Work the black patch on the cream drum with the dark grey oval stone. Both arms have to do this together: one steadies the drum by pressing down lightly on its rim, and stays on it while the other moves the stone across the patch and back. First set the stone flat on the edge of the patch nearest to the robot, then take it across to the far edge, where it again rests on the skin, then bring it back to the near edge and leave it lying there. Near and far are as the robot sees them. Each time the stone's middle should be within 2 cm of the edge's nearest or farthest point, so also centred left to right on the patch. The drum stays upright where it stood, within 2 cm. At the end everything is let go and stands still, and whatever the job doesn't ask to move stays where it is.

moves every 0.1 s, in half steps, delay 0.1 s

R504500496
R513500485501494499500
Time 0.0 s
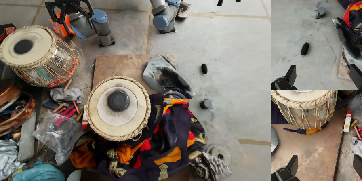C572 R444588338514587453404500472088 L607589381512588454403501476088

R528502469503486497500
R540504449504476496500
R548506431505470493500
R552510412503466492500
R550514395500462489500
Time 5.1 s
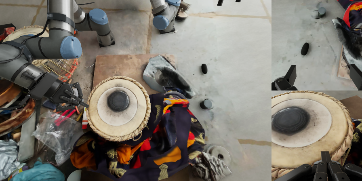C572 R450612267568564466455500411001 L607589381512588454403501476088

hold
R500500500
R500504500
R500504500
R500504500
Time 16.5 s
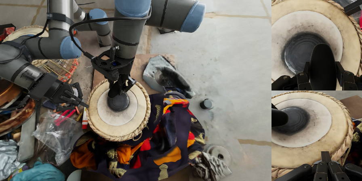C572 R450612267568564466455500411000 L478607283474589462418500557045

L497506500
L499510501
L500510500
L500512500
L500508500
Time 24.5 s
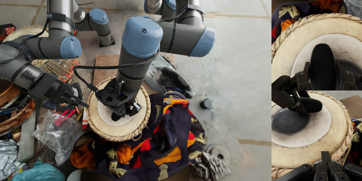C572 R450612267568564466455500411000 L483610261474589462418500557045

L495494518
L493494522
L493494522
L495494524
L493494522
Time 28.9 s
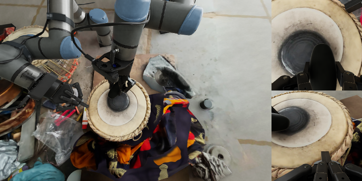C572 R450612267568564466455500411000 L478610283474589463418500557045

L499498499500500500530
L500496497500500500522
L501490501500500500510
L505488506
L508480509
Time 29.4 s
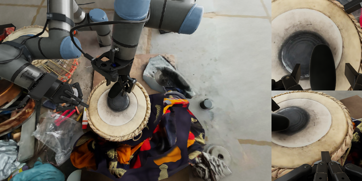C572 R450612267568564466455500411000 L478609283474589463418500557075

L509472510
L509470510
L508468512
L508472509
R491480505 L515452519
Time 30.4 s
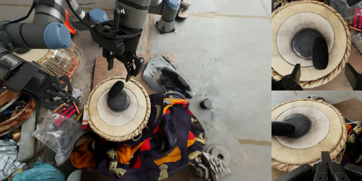C572 R445599269568565466455500411000 L484589292474589463418500557075

R500496500
hold
hold
hold
hold
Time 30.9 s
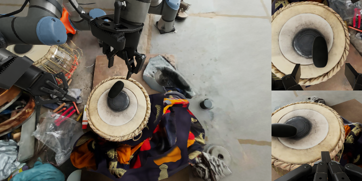C572 R444597270568565466455500411000 L484587292474589463418500557075

hold
hold
hold
hold
hold
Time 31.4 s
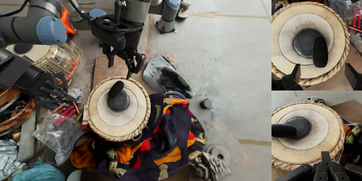C572 R444597270568565466455500411000 L484587292474589463418500557075

hold
hold
hold
hold
hold
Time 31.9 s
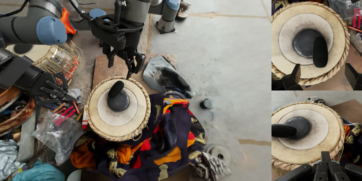C572 R444597270568565466455500411000 L484587292474589463418500557075

done
